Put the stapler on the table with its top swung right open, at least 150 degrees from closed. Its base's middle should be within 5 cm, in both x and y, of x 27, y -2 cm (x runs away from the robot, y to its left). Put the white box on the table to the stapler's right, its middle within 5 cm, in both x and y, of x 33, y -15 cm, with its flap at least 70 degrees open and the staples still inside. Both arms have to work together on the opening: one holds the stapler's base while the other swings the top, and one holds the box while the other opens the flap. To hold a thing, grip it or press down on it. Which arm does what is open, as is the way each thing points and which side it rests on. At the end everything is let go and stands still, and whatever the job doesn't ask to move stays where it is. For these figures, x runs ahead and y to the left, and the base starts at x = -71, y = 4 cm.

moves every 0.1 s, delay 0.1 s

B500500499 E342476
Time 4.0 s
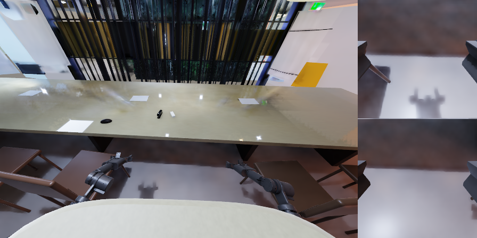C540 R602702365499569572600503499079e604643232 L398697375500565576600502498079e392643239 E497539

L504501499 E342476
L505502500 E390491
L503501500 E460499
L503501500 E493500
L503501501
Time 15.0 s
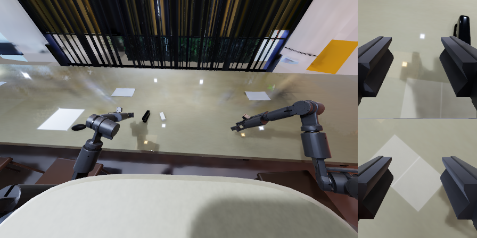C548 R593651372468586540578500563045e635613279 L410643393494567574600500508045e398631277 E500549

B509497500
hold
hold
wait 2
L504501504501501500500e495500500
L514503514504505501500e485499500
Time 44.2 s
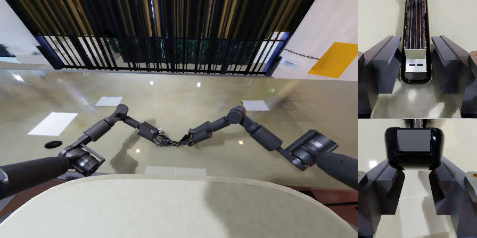C548 R505659344440579513521499598024e612607293 L479674349579558483478500402028e388611299 E500549

R504503499500501501514
R502501499500500500507
hold
hold
hold
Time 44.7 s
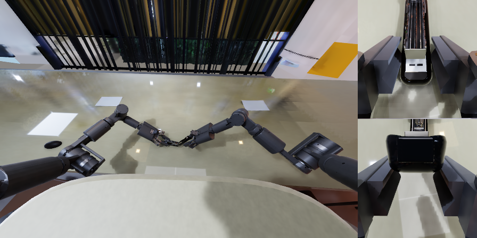C548 R508661343440579513521500598031e614607292 L479674349579559483478501402028e388611299 E500549

hold
R498499501498500492500
R495498501497500485500
R493495501498500483500
R494495501497500482500
R494495501497499482500
R493494501497499482500
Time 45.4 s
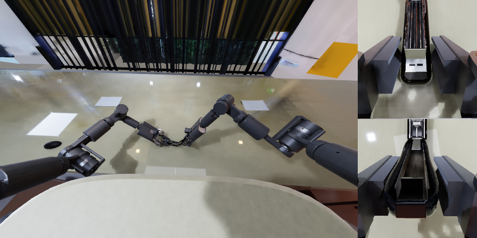C548 R506660344465593507522500598031e597596303 L478674350579559483478501402028e388611299 E500549

R495496500498499491495
R497498500500499499495
R501501500500500500492
R500500500500500499492
R500500500500500499492
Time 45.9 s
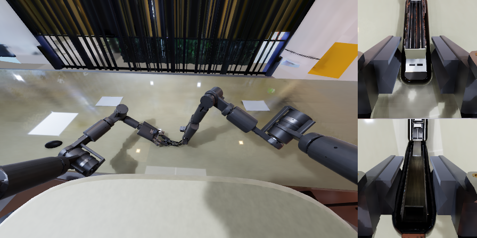C548 R504659344476597505521500598024e585589306 L478674350579559483479500402028e388611299 E500549

R500500500500500500492
R500500500500500500495
R500500500500500500506
R504503499501500507500
R509507498503500513500
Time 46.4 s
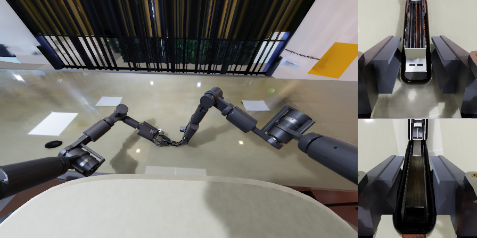C548 R505659344474596506521500598023e587590305 L478674350579559483479501402028e388611299 E500549

R510507499502501510500
R509508499501500510500
R508509498502500514500
R508508499502501510500
R508509499502501510500
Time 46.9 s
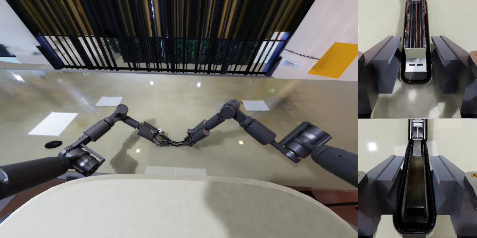C548 R508662343452587510521500598023e607602297 L479674350579559483478500402028e388611299 E500549

R507511498503500514500
R507510498501500510500
R507510498501500510500
R505511499502500514500
R505510498501501510500
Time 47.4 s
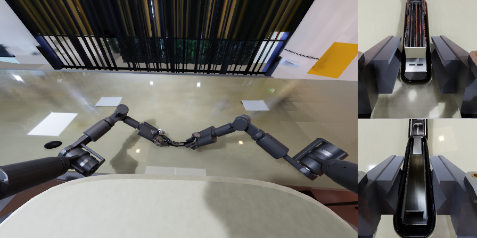C548 R510666343434574514520499598023e620612285 L479674349579559483478500402028e388611299 E500549

R504511498501501510500
R503513499502500514500
R503510499501501511500
R503508500500501507500
R502508499501501507500
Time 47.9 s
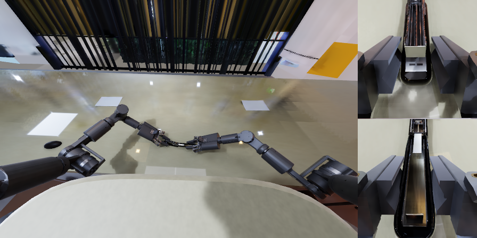C548 R511670342420558517520499598023e624620273 L479674349579559483478500402028e388611299 E500549

R501508499501501507500
R501507500500500506500
R501504500500500504518
R501502500500501501518
R501501500499501500514
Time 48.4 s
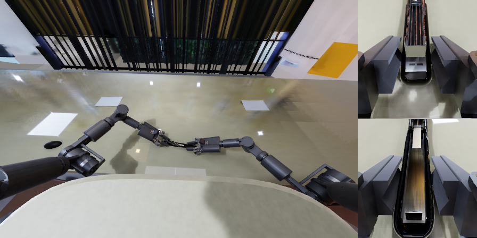C548 R512674342415549518521500598032e623624267 L479674349579559483478501402028e388611299 E500549

hold
hold
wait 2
R507487499
R514475497
R523465496501499499507
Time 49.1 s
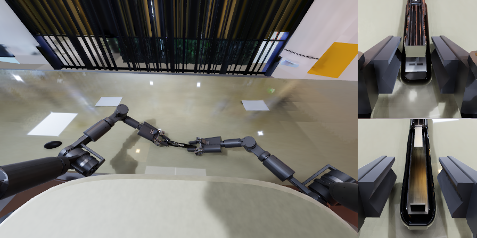C548 R514671341415550518522501598040e626622267 L479674349579559483478501402028e388611299 E500549

R528457495501500499507
R517475498501500500506
R505496500
hold
hold
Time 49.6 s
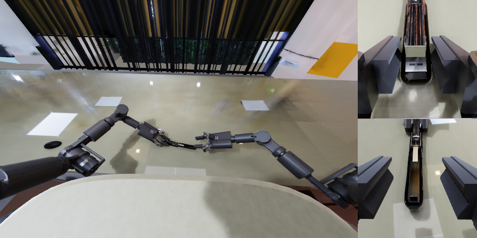C548 R523657341415550519521499598045e636617266 L479674350579559483478501402028e388611299 E500549

hold
L500501500500500500522
L500501500500500500522
L500500500500500500518
L501499500500500500505
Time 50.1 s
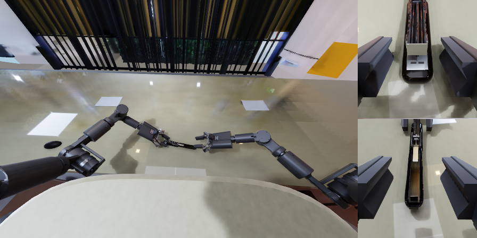C548 R523657341415550519521499598045e636617266 L478674350579559483479501402046e388611299 E500549

hold
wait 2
L495488501
L490475502
L481464504
L474457505
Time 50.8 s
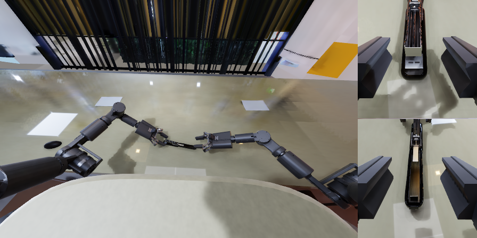C548 R523657341415550519521499598045e636617266 L475668350579559483478500402047e385610299 E500549

L471457506
L471459506
L484478504
L496495502
L500500500
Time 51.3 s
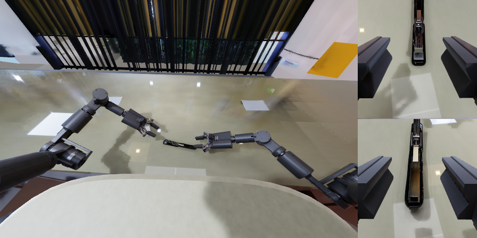C548 R523657341415550519521499598045e636617266 L462650354579560484479501402047e375604301 E500549

hold
hold
L500500499499500500500e501500500
L500502499498499503500e503499502
L498504499496498507500e506498504
L496505499494498510500e509496506
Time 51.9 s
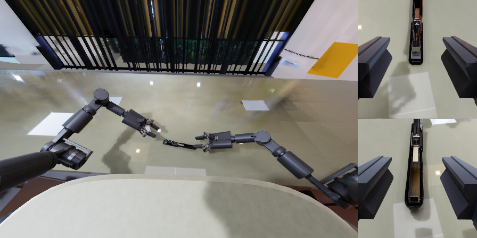C548 R523657341415550519521499598045e636617266 L462651353577562483481497402047e376604301 E500549

L495506500494496512500e511495508
L493505502494494514500e512495508
L490504504493493516500e515493510
L488502507494491518500e517491510
L486499509495488519500e517492510
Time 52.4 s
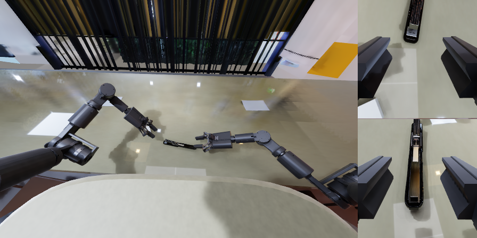C548 R523657341415550519521499598045e636617266 L458654354560578482495481402047e383601305 E500549

L485497512496486518500e517491509
L484494514498485518500e517490509
L483491515499484517500e517490508
L484488515500484515500e516490508
L485487514501485513500e514490507
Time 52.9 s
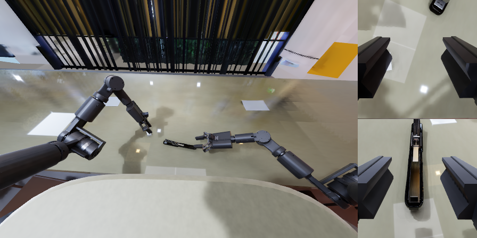C548 R523657341415550519521499598045e636617266 L450651361535593491531479407047e392596310 E500549

L487486513502486511500e512491506
L490487511502488509500e511493504
L492491508502491506500e508495503
L495494504501495503500e504497502
L498498501e502498501
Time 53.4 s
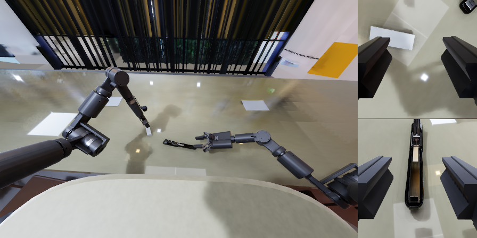C548 R523657341415550519521499598045e636617266 L444645367520598500554489416047e397593312 E500549

hold
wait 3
L499502500500498501500e501501500
L497507502501495503500e503505498
L495514503502492505500e505510495
L494520504503488506500e506514493
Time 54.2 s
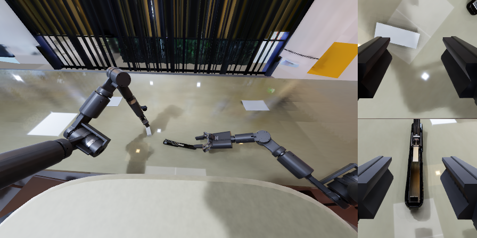C548 R523657341415550519521499598045e636617266 L443646368516599503559493420047e399594311 E500549

L492524505504485507500e508518490
L491526505505483508500e510521487
L492526505507481508500e511524485
L493524505510479507500e511526481
L495522504512478505500e511527478
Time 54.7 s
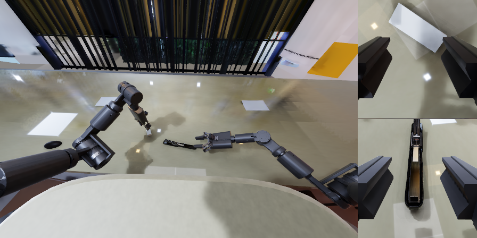C548 R523657341415550519521499598045e636617266 L438659371499599517583510445047e403604305 E500549

L497518503513478504500e512527477
L499513502514478502500e514525476
L501508501516478500500e513524474
L503503500516479499500e513522473
L505499498516481497500e513520473
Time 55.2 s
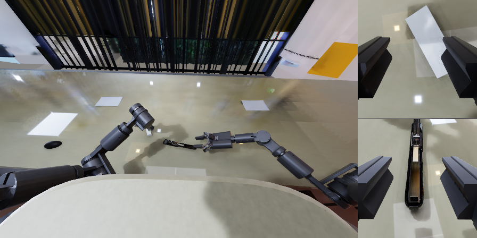C548 R523657341415550519521499598045e636617266 L437666373483590540597522491047e410618292 E500549

L506495497516482495500e512519473
L506493495515484494500e511516474
L505491495514485494500e509514476
L504490495512488494500e508510480
L504491495510491495500e506508483
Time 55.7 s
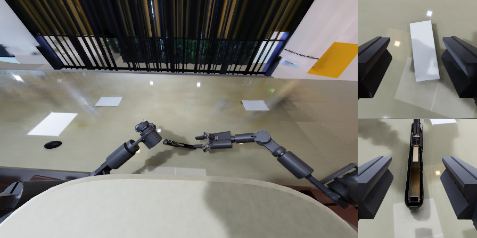C548 R523657341415550519521499598045e636617266 L440662371477578558596509527047e415627279 E500549

L503493496507493496500e505505488
L501496497504496498500e503503493
Le501501497
hold
hold
